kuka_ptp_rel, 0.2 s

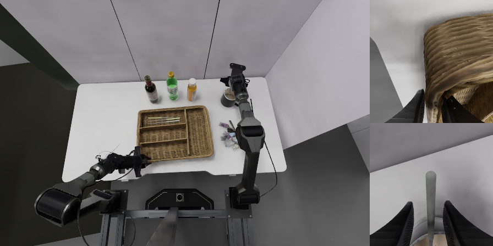R joints 3 139 -123 -16 49 25, 600 -326 116, 52 -16 -84, -28 -96 0, 29. L joints -21 81 -19 -68 28 -52, 175 140 68, 15 -52 -84, 99 7 13, 17. Camera 29 -39 1012, 35 -1 -94, -2 -100 1

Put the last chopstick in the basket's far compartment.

R: PTP_REL {A1 -0.10, A2 0.24, A3 -0.46, A4 0.19, A5 0.25, A6 0.21}
R: GRIP(29.5)
L: GRIP(7.5)
